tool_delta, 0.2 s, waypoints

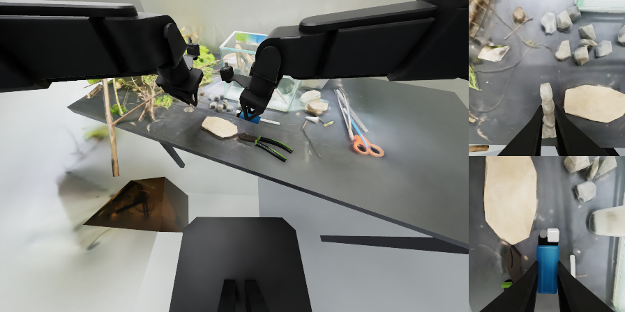R 45 279 311, -19 98 9, 42 0 91, 21. L -128 258 345, 7 97 23, 95 1 -31, 14. Base. Camera 326, 0 86 51, 100 0 0

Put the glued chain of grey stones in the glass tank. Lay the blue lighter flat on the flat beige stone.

R500500500500500500495 L510500487499503506494 B500500500
